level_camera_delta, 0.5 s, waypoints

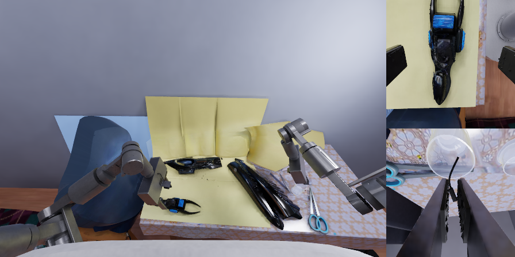R 552 745 455, 54 81 -22, 37 0 93, 7. L -126 717 367, 27 96 -3, -10 0 -99, 94. Base. Camera 841, -1 65 76, 100 1 0

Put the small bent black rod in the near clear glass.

R494518500490499478499 L500500500500500500500 B500500500
